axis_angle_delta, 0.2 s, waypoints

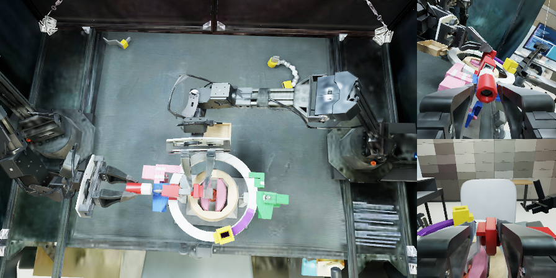R -160 20 265, -100 -6 3, -6 100 -3, 24. L -168 176 238, -1 -100 -1, -91 0 40, 27. Camera -254 -10 1008, 27 1 -96, 4 -100 0

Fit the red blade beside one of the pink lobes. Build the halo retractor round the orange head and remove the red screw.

right position: 0.0 0.3 -0.3; rotation: -0.45 0.89 -0.03 0.5; gripper: 0.0
left position: 0.0 0.0 0.0; rotation: -0.87 -0.12 -0.49 0.1; gripper: 0.0
